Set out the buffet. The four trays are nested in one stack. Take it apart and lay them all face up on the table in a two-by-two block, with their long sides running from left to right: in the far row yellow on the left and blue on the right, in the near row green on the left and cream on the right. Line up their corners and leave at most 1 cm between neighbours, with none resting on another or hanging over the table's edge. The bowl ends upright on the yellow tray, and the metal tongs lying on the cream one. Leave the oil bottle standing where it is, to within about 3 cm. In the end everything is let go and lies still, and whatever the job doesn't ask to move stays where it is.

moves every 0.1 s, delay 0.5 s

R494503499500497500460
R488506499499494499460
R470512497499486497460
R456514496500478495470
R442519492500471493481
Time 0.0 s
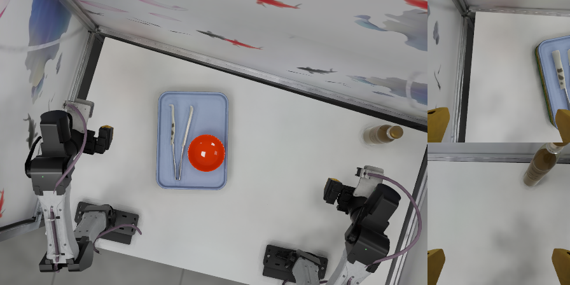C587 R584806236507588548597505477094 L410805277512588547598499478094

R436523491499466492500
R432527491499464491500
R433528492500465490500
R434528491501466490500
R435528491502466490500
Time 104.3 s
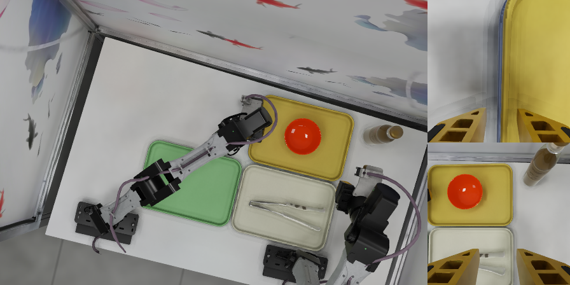C587 R584806236507588547597505477031 L525878281533593517593471479026

L500500499500501500475
L500500499500501500475
L499500499500501500493
L499500499500500500494
L498501499500500500494
L498501499
L498500499
L498500499
L500491500501500499494
L501481501502500497494
L501477501502500497494
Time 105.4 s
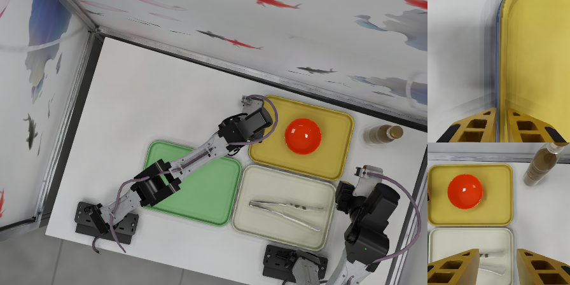C587 R584806236507588547597505477031 L526878281534593518593470478007

L501473501503500496494
L502459502504500494494
L503446502504500493494
L502435502504500493494
L506426504505500492494
L502426508505501491494
L495429510505501490494
L474440514504501492494
L458450518503501493494
L437461522502501495494
L428470524501501495494
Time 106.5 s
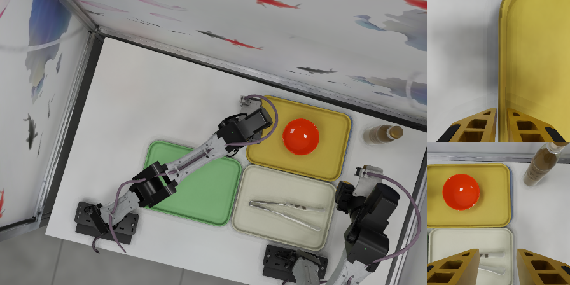C587 R584806236507588547597505477031 L523871280530594517594474479007

L424476521501503496494
L426477518501504495494
L427478516501505495494
L429479515502506495494
L431484515502507494494
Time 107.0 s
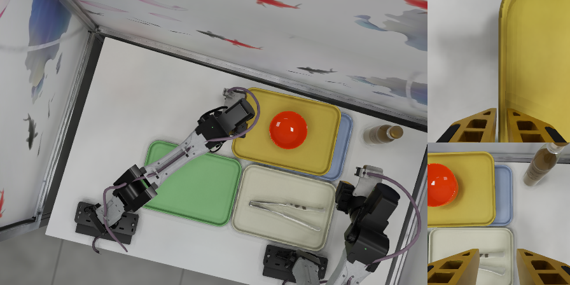C587 R584806236507588547597505477031 L508860285531593519594473480008

L433490514502507494494
L443503511502507494494
L453512508502508495494
L471520503501508495494
L483523500501508494494
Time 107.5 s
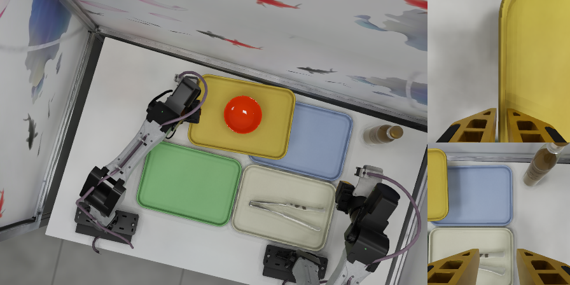C587 R584806236507588547597505477031 L473858294528594518595475484008

L495523498501506494494
L500525494498505494494
L502521492497504495494
L502515493497503495494
L502506495498502495494
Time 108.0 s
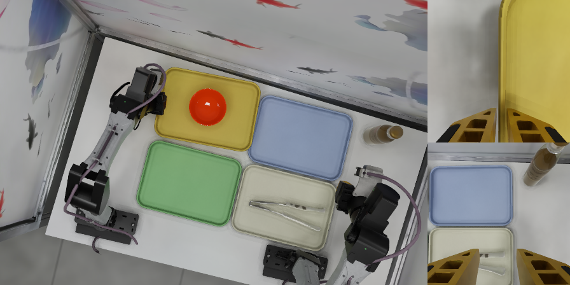C587 R584806236507588547597505477031 L450866301528594519595475483008

L502502496498501495494
L502500496498501495494
L502500496497501495494
L502500496498501495494
L503500496498501495494
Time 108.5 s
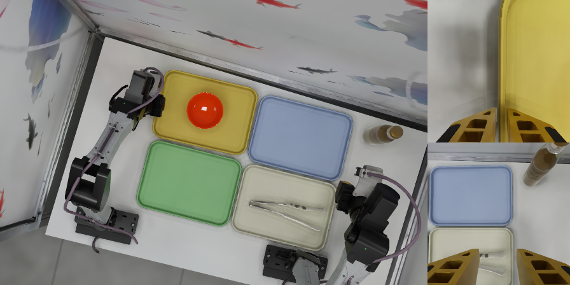C587 R584806236507588547597505477031 L448874300529594519594475479008

L502500496498501495494
L503500496498501495494
L503500496498501495494
L502500496498501495494
L502500496498501495494
L502500496498501495494
L503500496498501495494
L503500496498501495494
L503499497498501495494
L502499497498501496494
L502499498498501496494
L502499498499501496494
L502499498499501496494
L502500497498501497494
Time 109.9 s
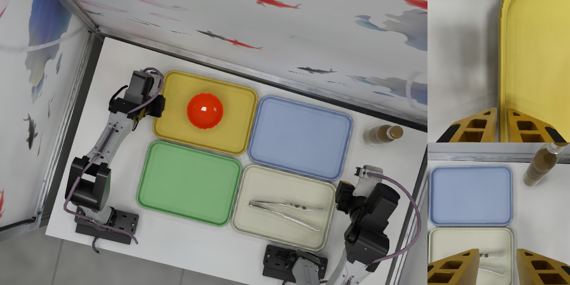C587 R584806236507588547597505477031 L448875300530594519594474479008

L502500497498501497494
L502499497499501497494
L502499497499501497494
L502500497498501497493
L502499497498501497493
L502502497499501497493
L502505497499502497493
L502510497498502497493
L501514496498502497493
L501515496498501497493
L501513496498501497493
L501509496498501497493
L499509496498501498493
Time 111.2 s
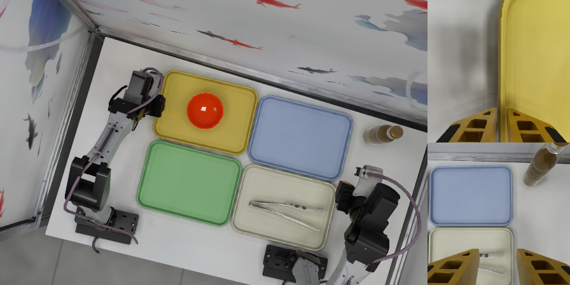C587 R584806236507588547597505477031 L449875300531593519594473478008

L498507496
L498506497
L498505497
L498504497
L498504497
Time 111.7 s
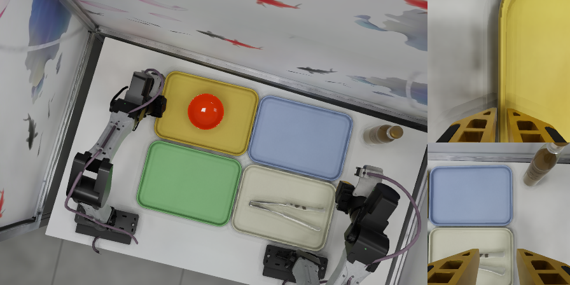C587 R584806236507588547597505477031 L449879300533593519593471478008

L498504497
L498504497
L498504497
L498504497
L498503497
L499502498
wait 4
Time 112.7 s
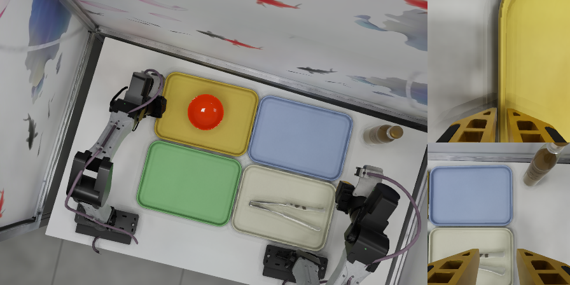C587 R584806236507588547597505477031 L449880300534592518593470478008

hold
L499501499500500500524
L499501499499500500524
L499501500500500501517
hold
L498501500
L498501500
L498501500
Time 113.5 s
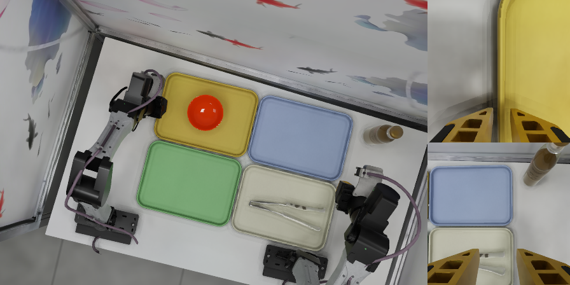C587 R584806236507588547597505477031 L449880300535592517592469477022

L498501500
L499494502501499501500
L499487504503499500500
L500481504504499499500
L500475504505499499500
L498456503507499498500
L496441503510499498500
L485428499512498500500
L476423495513498502500
L467422491513498505500
L462423490514498508500
L460424490515498509500
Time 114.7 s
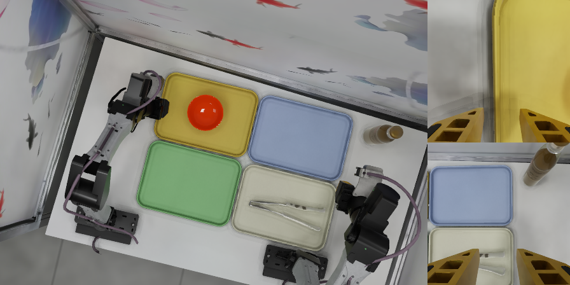C587 R584806236507588547597505477031 L449876298535592517592469477030

L458425489515498510500
L457424488516498510500
L457422488516498510500
L458422487516499510500
L459423486515499510500
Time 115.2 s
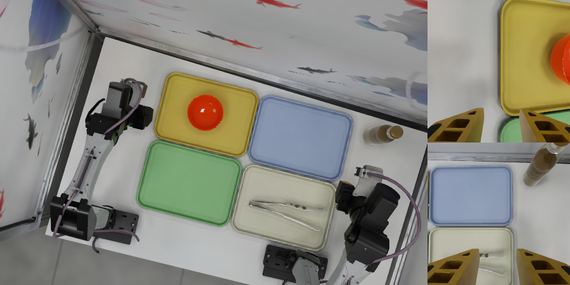C587 R584806236507588547597505477031 L438851290531592524594474477030

L464434487514500510500
L469442489513500509500
L478457492510501507500
L484467494508501506500
L491478496506501505500
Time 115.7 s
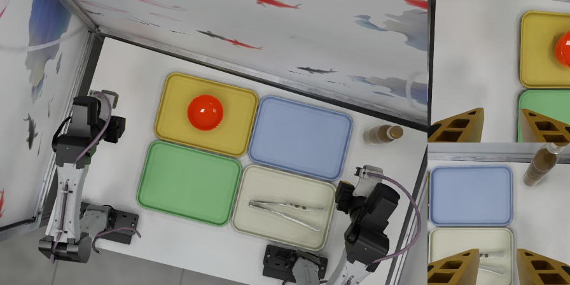C587 R584806236507588547597505477031 L421825282521591535597486479030

L494483497505500504500
L495487498504499503500
L496487498504499502500
L496487498504499502500
L496487498504499502500
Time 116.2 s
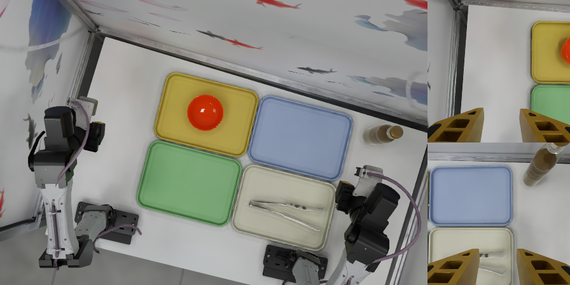C587 R584806236507588547597505477031 L412809278515589543597495477031

L496487498504498502500
L496487498504498502500
L496487498504498502500
L496487498504498502500
L496487498504498502500
L496487498504498502500
